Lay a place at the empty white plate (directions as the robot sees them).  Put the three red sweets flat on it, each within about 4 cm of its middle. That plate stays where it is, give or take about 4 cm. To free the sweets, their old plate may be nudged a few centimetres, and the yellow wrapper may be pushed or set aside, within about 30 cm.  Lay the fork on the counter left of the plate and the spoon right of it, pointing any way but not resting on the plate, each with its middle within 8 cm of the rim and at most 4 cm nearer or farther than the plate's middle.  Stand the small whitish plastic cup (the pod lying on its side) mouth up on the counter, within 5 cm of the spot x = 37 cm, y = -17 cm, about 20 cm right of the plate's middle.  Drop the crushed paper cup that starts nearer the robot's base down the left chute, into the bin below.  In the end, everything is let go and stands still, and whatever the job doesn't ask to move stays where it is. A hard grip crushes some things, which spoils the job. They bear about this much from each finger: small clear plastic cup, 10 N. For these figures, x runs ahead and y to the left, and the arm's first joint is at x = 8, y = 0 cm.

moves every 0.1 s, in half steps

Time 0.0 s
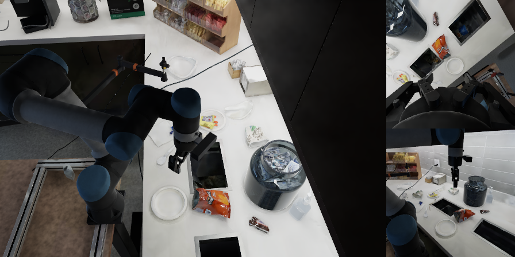C550 R495699379498600500439499420085

R502508519500508500500
R505518536498516498500
R513538580497534495500
R517556618495550495500
R522576655493566495500
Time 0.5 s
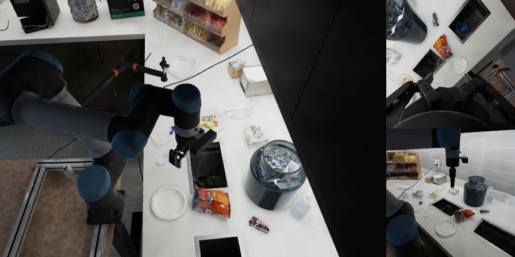C550 R497703387500600499430500428085

R525588680491576494500
R526598699489584494500
R526602707487588493500
R525604713487590493500
R523606715487590495500
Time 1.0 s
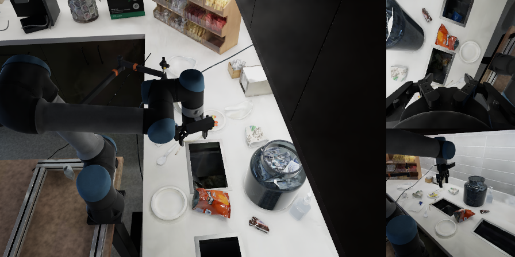C550 R502716416502600493406499465085

R523606715484590497500
R524606717484590497500
R524606717484592499500
R526604717484592501500
R524604717485592501500
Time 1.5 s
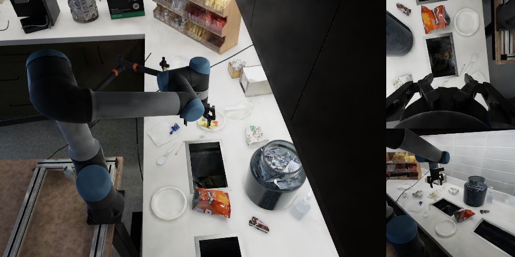C550 R506731448498599485401499512085

R522604716485590503500
R514600719485586505500
R507596720487584506500
R494590723486578507500
R484584725488574508500
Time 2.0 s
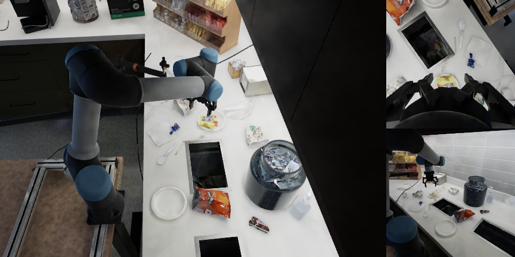C550 R509745481488598482416500554085

R469574726490568508500
R459568726490562508500
R450560719493556507500
R446554711493552507500
R451544676495542507500
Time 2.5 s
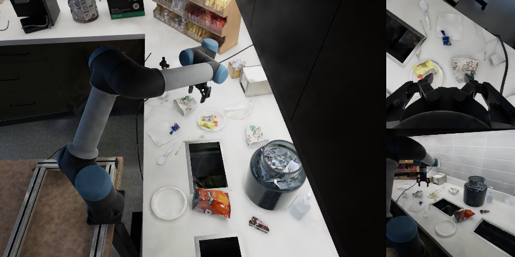C550 R504754514479596483437500578085

R457536644495534505500
R469526596497522505500
R480518557497514504500
R488512530498506502500
R491508515
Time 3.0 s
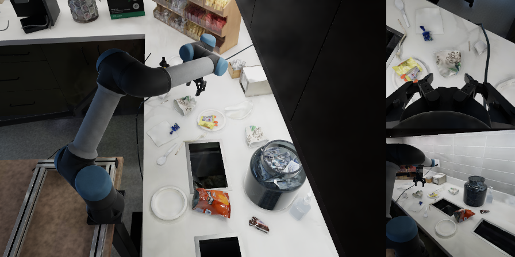C550 R501757528476596485447500585085

R493506507
R493506503
R496506499
R498504500
hold
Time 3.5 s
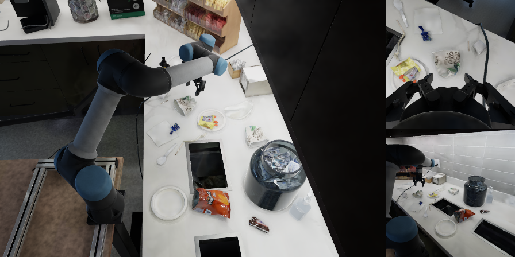C550 R500758529475596484447500585085

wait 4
R502518498
R503536496502502500500
R501556494
R502572492
R498576491
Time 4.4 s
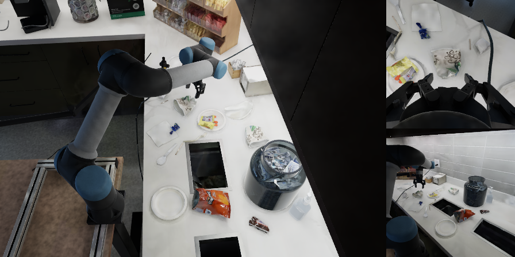C550 R500764529475596485447500585085

R496574491
R494570491
R492566490
R494550491
R495534493
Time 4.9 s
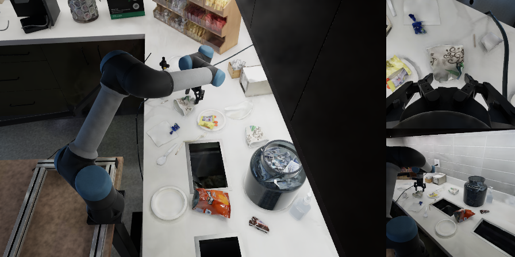C550 R499773528475596485447500585085

R497520495
R499512496
R500508498
R500506498
R500504498
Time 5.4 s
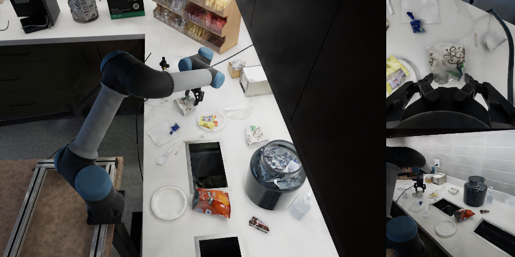C550 R498775528475596485447500585085

hold
hold
hold
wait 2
R500498500500500500460
R500498500500500500460
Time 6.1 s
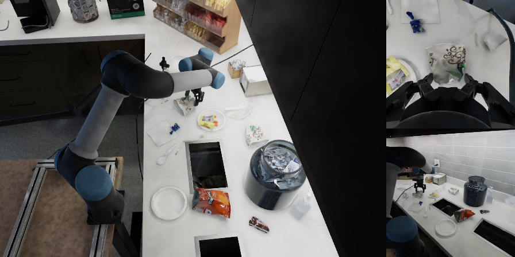C550 R499775527475596485448500585085

R500498500500500500460
hold
R500498500500500500460
R500498500500500500460
R500498500500500500460
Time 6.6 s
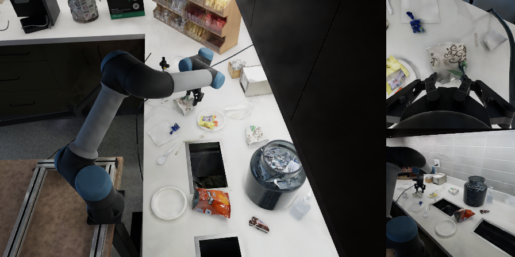C550 R499775527475596485448500585062

R500498500500500500460
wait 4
R500484500
R500468500
R502442500
R502420502
R502412502
